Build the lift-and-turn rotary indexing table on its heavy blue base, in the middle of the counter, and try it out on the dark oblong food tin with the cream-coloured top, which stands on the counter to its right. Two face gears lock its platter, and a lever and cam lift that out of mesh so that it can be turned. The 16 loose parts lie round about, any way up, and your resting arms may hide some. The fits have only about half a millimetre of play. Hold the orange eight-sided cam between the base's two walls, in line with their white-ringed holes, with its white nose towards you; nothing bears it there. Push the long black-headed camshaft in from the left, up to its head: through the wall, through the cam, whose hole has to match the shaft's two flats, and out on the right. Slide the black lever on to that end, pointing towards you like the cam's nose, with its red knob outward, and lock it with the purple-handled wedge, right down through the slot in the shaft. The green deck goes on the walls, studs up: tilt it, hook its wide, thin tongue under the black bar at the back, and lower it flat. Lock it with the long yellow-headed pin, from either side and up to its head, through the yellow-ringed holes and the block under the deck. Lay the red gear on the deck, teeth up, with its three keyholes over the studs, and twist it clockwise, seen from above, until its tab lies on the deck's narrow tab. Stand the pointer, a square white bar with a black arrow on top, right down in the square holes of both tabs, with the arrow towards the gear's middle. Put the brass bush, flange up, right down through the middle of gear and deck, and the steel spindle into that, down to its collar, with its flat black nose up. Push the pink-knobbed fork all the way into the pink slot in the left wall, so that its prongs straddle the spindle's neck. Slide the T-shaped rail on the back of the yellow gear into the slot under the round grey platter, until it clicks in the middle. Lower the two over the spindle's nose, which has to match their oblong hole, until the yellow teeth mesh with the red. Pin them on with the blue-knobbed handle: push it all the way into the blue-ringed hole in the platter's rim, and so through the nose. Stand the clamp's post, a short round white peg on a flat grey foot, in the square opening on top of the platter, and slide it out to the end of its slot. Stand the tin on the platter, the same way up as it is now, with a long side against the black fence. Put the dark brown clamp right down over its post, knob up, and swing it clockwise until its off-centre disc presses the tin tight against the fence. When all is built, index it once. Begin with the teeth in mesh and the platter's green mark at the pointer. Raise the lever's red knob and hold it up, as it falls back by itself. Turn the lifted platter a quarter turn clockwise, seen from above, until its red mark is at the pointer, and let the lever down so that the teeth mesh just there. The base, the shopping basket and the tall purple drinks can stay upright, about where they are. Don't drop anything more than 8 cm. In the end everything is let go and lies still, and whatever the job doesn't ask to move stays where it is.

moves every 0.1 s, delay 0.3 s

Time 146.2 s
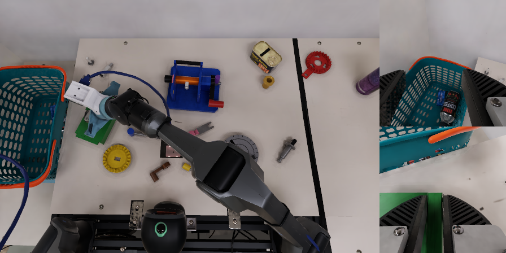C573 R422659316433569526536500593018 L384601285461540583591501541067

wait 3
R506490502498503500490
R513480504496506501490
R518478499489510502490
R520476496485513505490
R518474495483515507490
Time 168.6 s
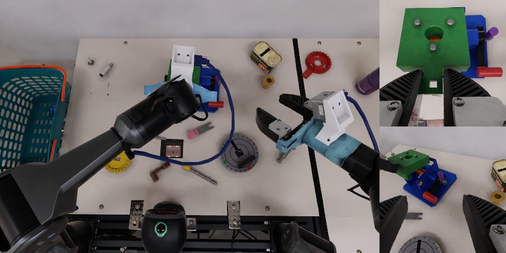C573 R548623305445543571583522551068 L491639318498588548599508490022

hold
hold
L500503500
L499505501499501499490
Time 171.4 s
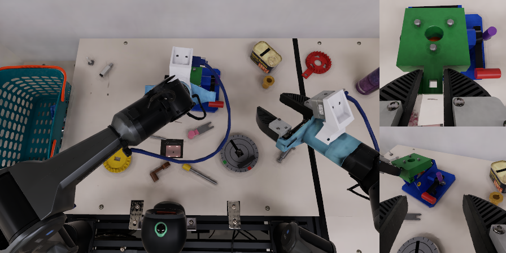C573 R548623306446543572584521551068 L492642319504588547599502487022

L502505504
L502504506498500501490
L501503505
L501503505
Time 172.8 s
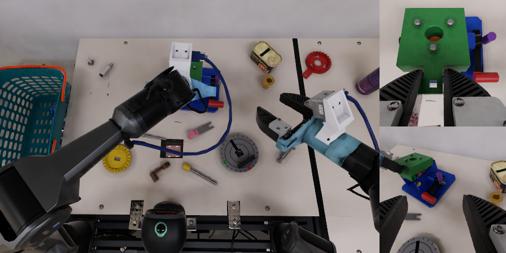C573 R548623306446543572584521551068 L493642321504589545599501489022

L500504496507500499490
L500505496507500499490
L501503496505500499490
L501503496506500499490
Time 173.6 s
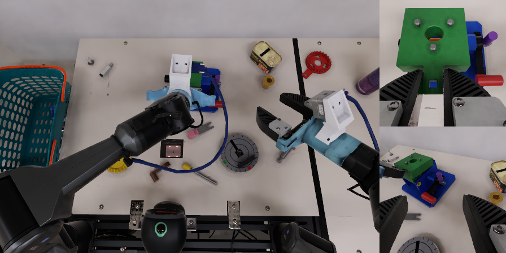C573 R548623306446543572584521551068 L493645320505582556599502489022

L501505495507500499490
L501505495507500499490
L500505495507501499490
L500504495506501500490
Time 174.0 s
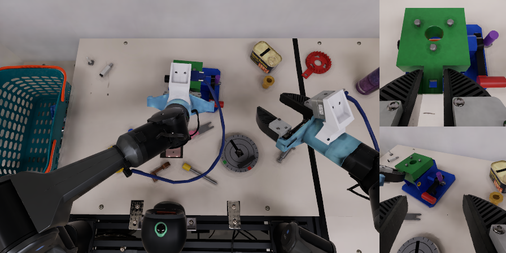C573 R548623306446543572584521551068 L493647320505578562599502489022

L500505495503500500490
L500506495
L500508494499499501490
L499510493497499501490
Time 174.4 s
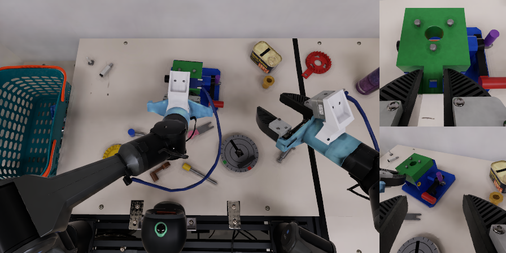C573 R548623306446543572584521551068 L493650319507572569599501489022

L499513493496499502490
L499513493496499502490
L498515492496498502490
L497518491495498502490
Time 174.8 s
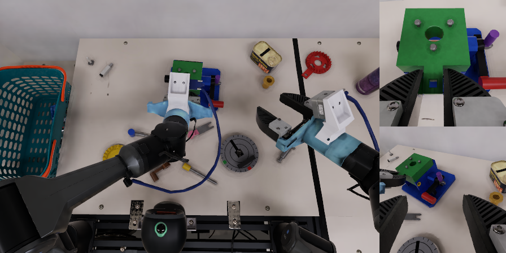C573 R548623306446543572584521551068 L493650319507571570599501489022

L497520490495498502490
L496522489494498503490
L495525488493498503490
L494527487493498504490
L494528487493498504490
L500500500500500500490
hold
L500503499
L500503498
L500504498499500500514
L499503498
L499503498
L495504499499498501492
L494504499499498502491
L495503499499498502494
L497503498
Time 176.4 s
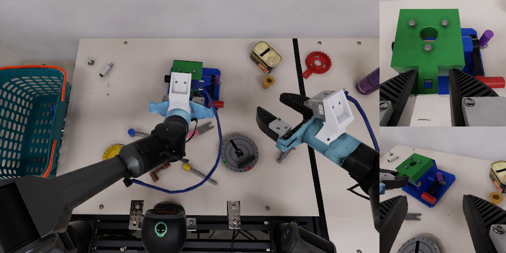C573 R548623306446543572584521551068 L494650319509571570599500487034

L498503498
L499503498
L499502499
L499502499
L499502499
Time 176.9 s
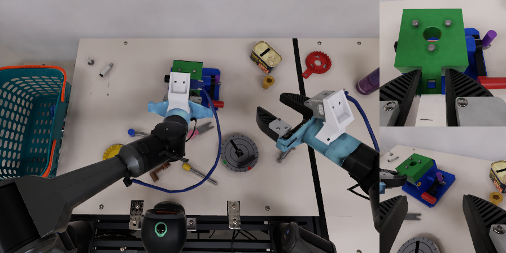C573 R548623306446543572584521551068 L493650319508571570599500488026

hold
hold
hold
L497493490499499500500
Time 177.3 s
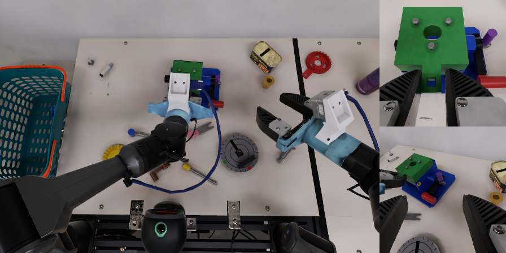C573 R548623306446543572584521551068 L493650319508572569599500489026

L494485480498498501500
L495481476495495500500
L497479477493492498500
L498490480488489498500
L499500481485487499500
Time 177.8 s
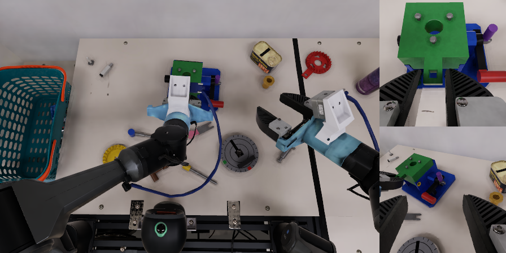C573 R548623306446543572584521551068 L492649315505573568600502490026

L498504481484485498507
L497508481483484498507
L498508481483484497508
L498508481482484496505
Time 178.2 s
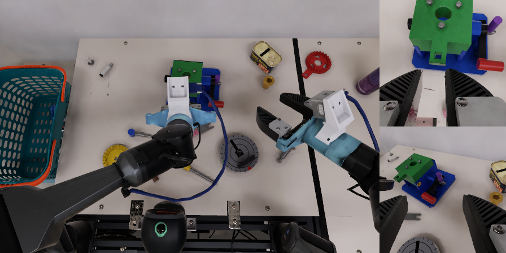C573 R548623306446543572584521551068 L491646309498581558600501503027

L498508482483485495506
L497508482483485494500
L497507482484484492506
L498507482484484490500
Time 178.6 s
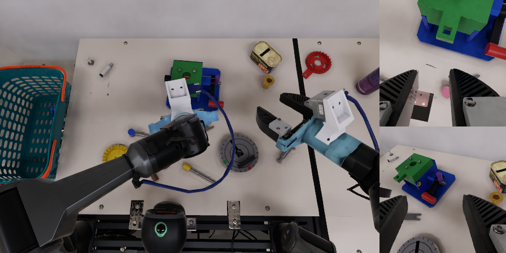C573 R548623306446543572584521551068 L491649301491591540598500520037

L499507483485484489505
L500506483486483489500
L499506483486482489500
L498505481485482490500
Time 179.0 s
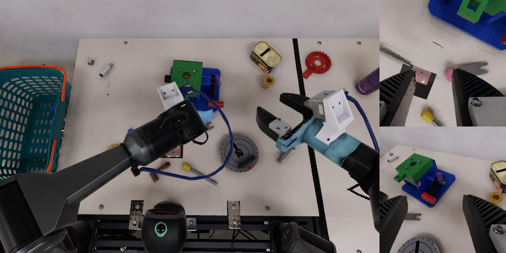C573 R548623306446543572584521551068 L490652294493597521593499536043

L497505481485482490500
L498503481485482490500
L498503482485483490500
L499503482485483490500
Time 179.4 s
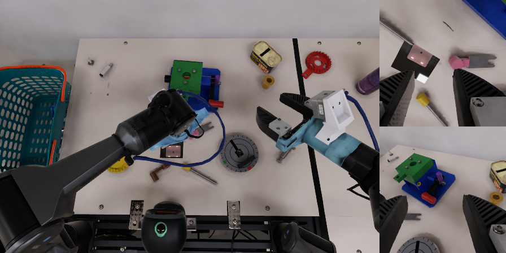C573 R548623306446543572584521551068 L490655289501600504585497553045

L499503482485483488500
L500502483487483487500
L502500491492488490500
L503499494495489490500
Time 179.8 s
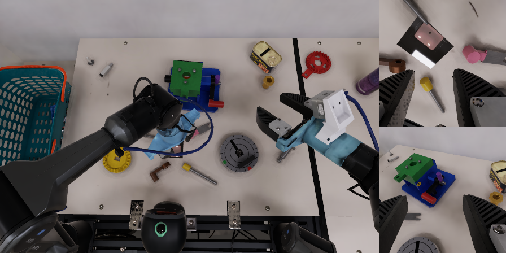C573 R548623306446543572584521551068 L489657282510599487574501567045

L503499495496489490500
L503500494496489490500
L503499498498491492500
L502498499499492492500
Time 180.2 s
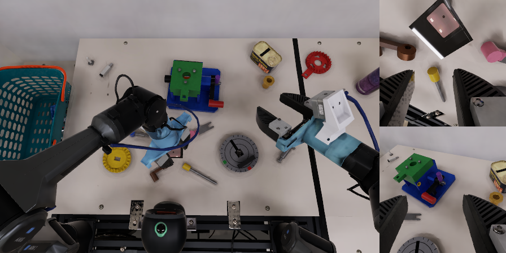C573 R548623306446543572584521551068 L489658276521595477564504576045

L502498499499492492500
L501499498498491491500
L502500497498490491500
L502499500499492493500
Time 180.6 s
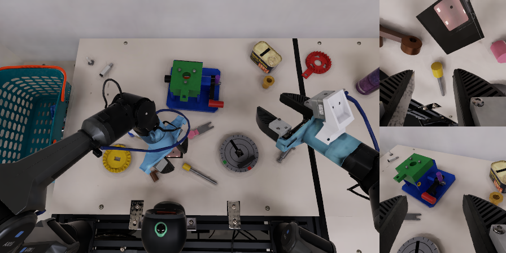C573 R548623306446543572584521551068 L489659273530592474558504582045

L502498503501495495500
L502496505502497497500
L501496505502498498500
L500496505502497498500
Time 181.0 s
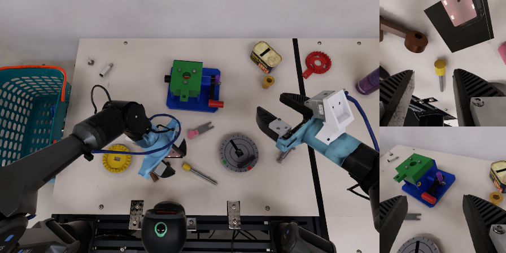C573 R548623306446543572584521551068 L489660271538588473551504586045

L500497505502497498500
L501498505
L501499503
hold
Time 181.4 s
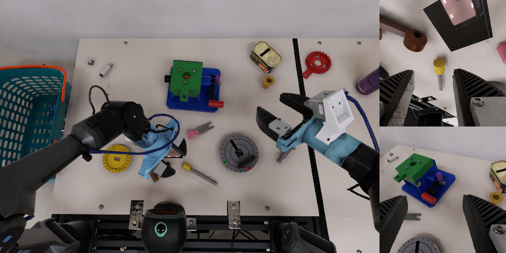C573 R548623306446543572584521551068 L489660271540588474550503586045

hold
hold
hold
hold
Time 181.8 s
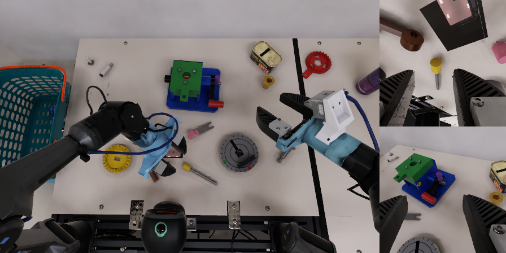C573 R548623306446543572584521551068 L490659272541588476549501587045

L503510496500501501500
L506518493
L508523492499502502500
L507521493499502502500
L507519493
L506517494
L506516494
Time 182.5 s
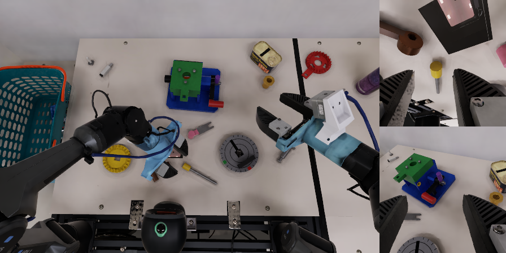C573 R548623306446543572584521551068 L491662271541588476549500587045

L505515494
L504514494
L503512495
L502506497499501500500
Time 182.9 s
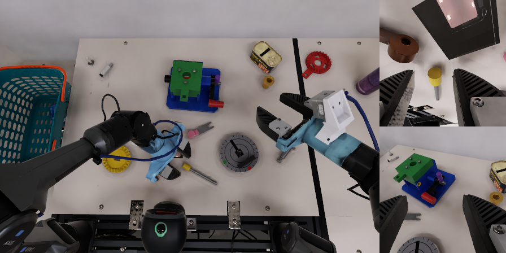C573 R548623306446543572584521551068 L493667271540588477550500587045

L501501500500500500500
hold
hold
hold
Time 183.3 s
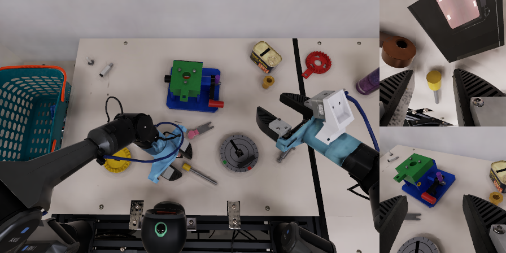C573 R548623306446543572584521551068 L494669270541588477550500587045

hold
L500501499500501500460
L500501499500501500460
L500501499500500500468
L500501499500500500483
L500501499500500500483
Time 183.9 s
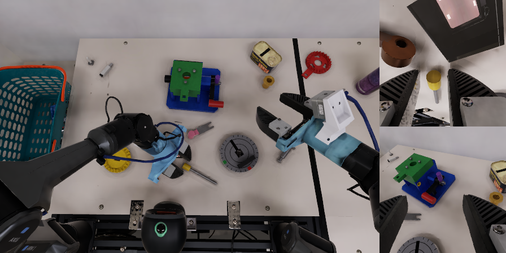C573 R548623306446543572584521551068 L494669270541588477550500587032

L500501499499500500483
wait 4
L495485503
L490470506501499501490
L480455510502499500490
L472445515504498498490
L463446520505497497490
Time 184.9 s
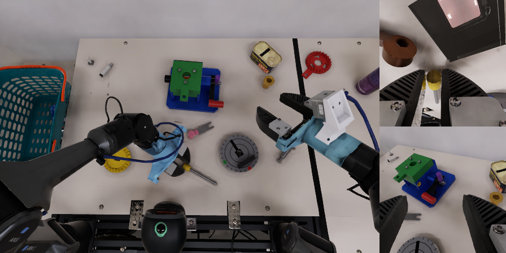C573 R548623306446543572584521551068 L493668270541588476550501587018

L457450522506496497490
L457463524507496497490
L459473524507497497490
L462480524507498497490
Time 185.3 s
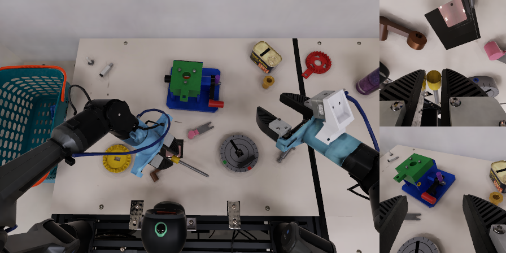C573 R548623306446543572584521551068 L485653275544588480546497589018

L464485526508498497490
L465487528508497497490
L466489530509496496490
L478489520507497497490
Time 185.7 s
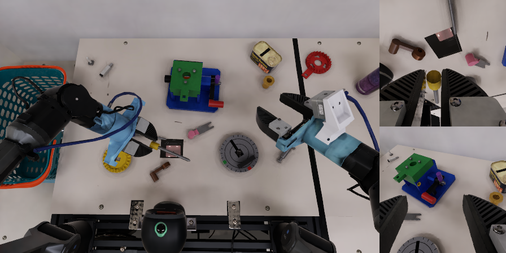C573 R548623306446543572584521551068 L471646283548587488540491591018

L480490522507497497490
L479491527508496496490
L474491535510495495490
L481493527507496497490
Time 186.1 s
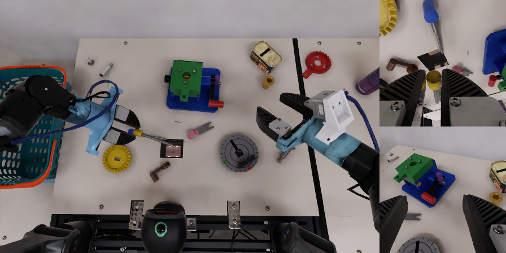C573 R548623306446543572584521551068 L461646290550586496536484592018

L483495531508496497490
L483495536509495497490
L480495544512493496490
L484498549513491496490
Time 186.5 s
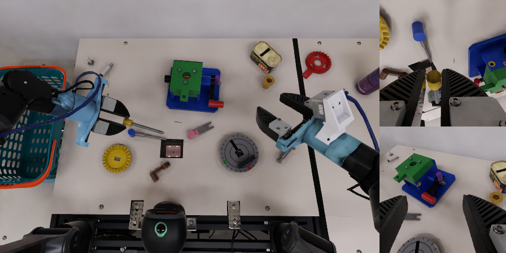C573 R548623306446543572584521551068 L454645297554584503531477592018

L490501550514491496490
L494502548513492497490
L500507542512493497490
L504510535510494498490
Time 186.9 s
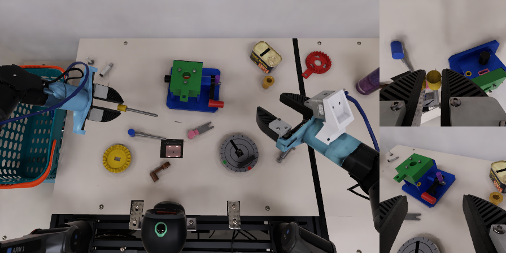C573 R548623306446543572584521551068 L449646309557581516522466591018

L506511528508495499490
L508512521506496499490
L507509514504498499490
L508507510503499499490
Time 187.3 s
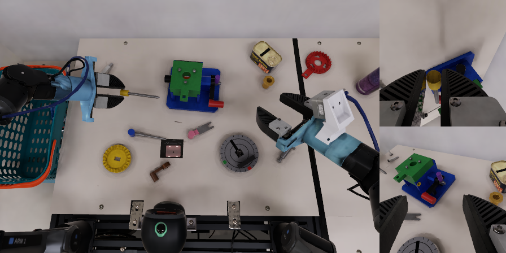C573 R548623306446543572584521551068 L449650321557577529514456589018

L508505507
L509504505502499500490
L508503504
L508503504
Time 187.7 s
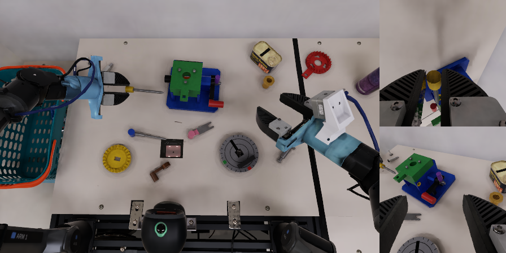C573 R548623306446543572584521551068 L451654325557575533511453587018

L507504505
L507504504502499500490
L505501503
L503499503
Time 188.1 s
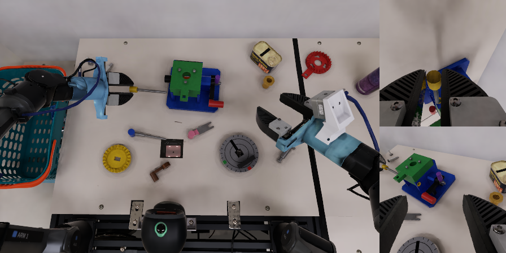C573 R548623306446543572584521551068 L454656326557575534511452587018

L502497503
L501497502
L501497502
L502497502
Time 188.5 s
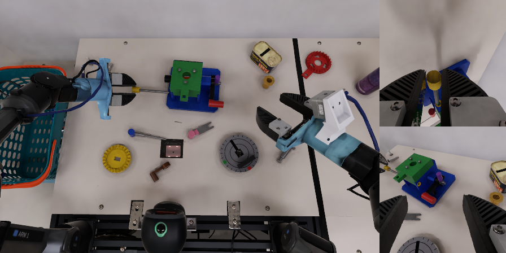C573 R548623306446543572584521551068 L455658327556575536510451587018

L502498502
L501498502
L500498502
L500498501
L500498501
L500498501
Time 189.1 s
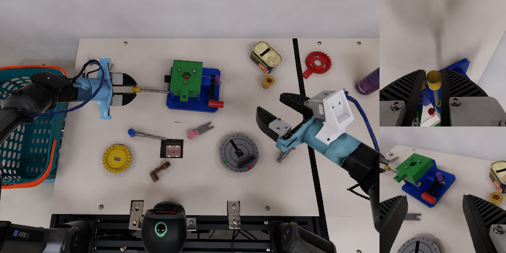C573 R548623306446543572584521551068 L456657327556574536510451586018

L500498501
L500498501
L500498501
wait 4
L502496501502500500490
L504492502503500500490
L504496501502500500490
L504501499500500500490
L502503498
L503500498
L505496498501500500490
L505499498500500499490
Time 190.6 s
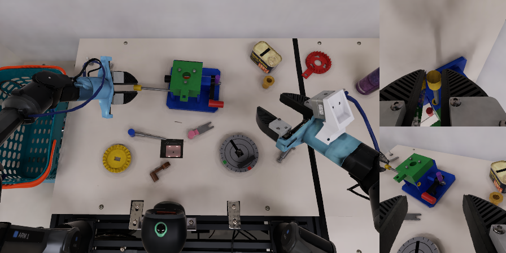C573 R548623306446543572584521551068 L457656328556574537510449585018

L504503497499500499490
L504505496
L504504495
L504505495
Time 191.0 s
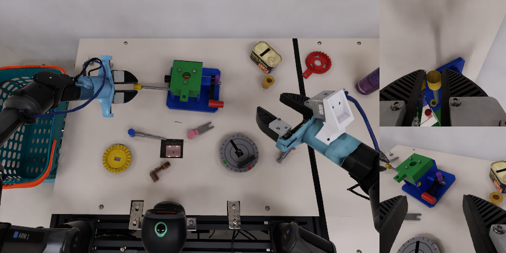C573 R548623306446543572584521551068 L457656329555574539510448585018

L504505494
L503505494
L503505494
L503505494
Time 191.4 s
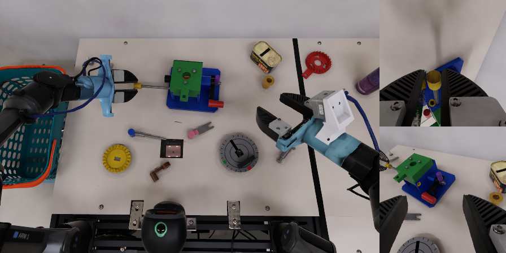C573 R548623306446543572584521551068 L457656329555573540509448585018

L503504495
L503503495
L503502496
L503502497
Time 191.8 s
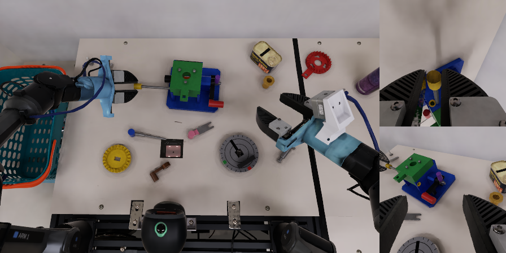C573 R548623306446543572584521551068 L457656329555573540508448585018

L503502497
L503501497
L503501497
L503501497
L503501497
L503501497
L502501498
L502501498
L503503495498502501490
L503504492497504501490
L504505490497504501490
L504504490497505501490
L499501498499501501490
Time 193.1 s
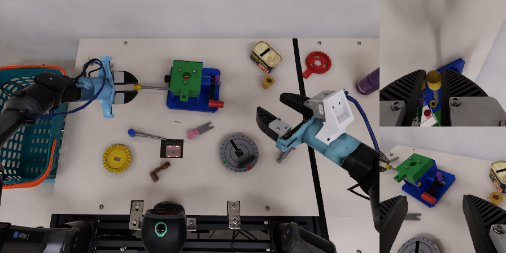C573 R548623306446543572584521551068 L457657328555574539509449585018

L497500502501499501490
L497500502
L496500502
L494500502
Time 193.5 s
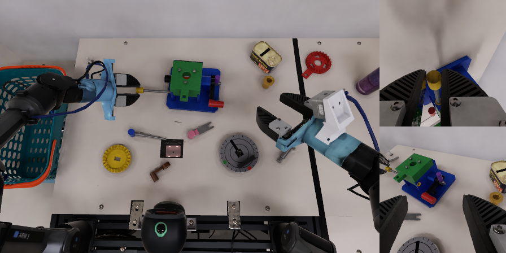C573 R548623306446543572584521551068 L459658326556575535510451587018

L494500502
L494500502
L494500503
L494500502
L494500502
L495500502
L495501502
L495501502
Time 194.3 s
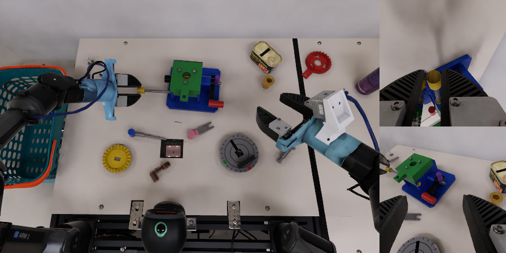C573 R548623306446543572584521551068 L459658326557574535510451587018

L495500502
L496500502
L497501501
L498500501
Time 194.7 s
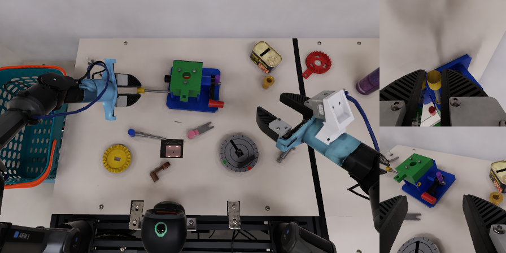C573 R548623306446543572584521551068 L459657326557574536511451586018

L498500501
L499500501
L499500501
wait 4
L501498502500501499490
L504497504501502499490
L505495505502503499490
L507494506502504498490
L506495507501501498490
L506496507500498497490
L508495505500497497490
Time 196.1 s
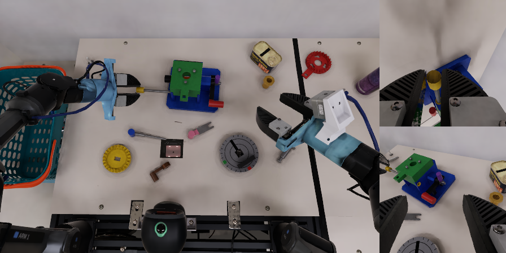C573 R548623306446543572584521551068 L459657326556574536512449585018

L509495503500498497490
L512494501500498497490
L514494501499498497490
L515494501499498497490
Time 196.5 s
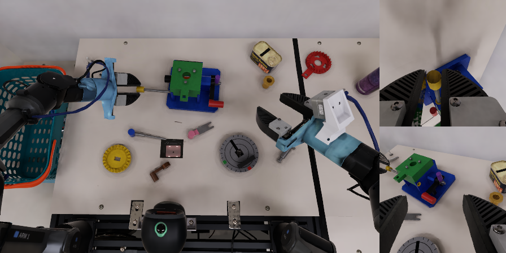C573 R548623306446543572584521551068 L459657327556574536513449585018

L513494501499498497490
L513494502500498497490
L514494502500498497490
L513494502500498497490
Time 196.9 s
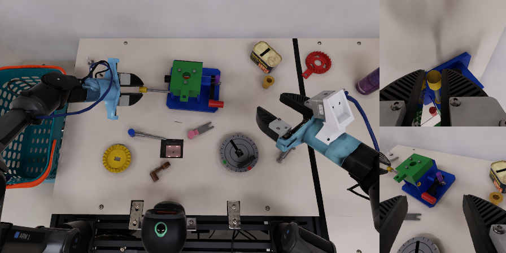C573 R548623306446543572584521551068 L461657326556575536513449585018

L514494501500498497490
L514494501500498497490
L514494501500498497490
L514492502500498496490
